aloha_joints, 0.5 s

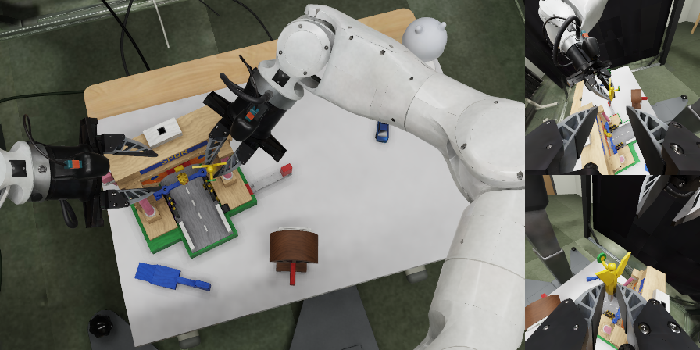R joints -2 -51 -17 -72 47 -27 71, 411 -49 335, -35 68 -65, 76 61 22, 15. L joints 37 -36 -39 -103 -29 16 -67, 397 49 416, -1 -80 -60, -96 18 -23, 44. Camera 83 -37 1230, 31 -8 -95, -26 -96 0
[0.642, -0.620, -0.683, -1.792, -0.509, 0.275, -1.172, 0.55, -0.028, -0.891, -0.292, -1.253, 0.826, -0.476, 1.238, 0.19]

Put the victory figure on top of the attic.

[0.642, -0.621, -0.682, -1.791, -0.509, 0.275, -1.172, 0.56, -0.041, -0.920, -0.266, -1.257, 0.894, -0.450, 1.225, 0.00]
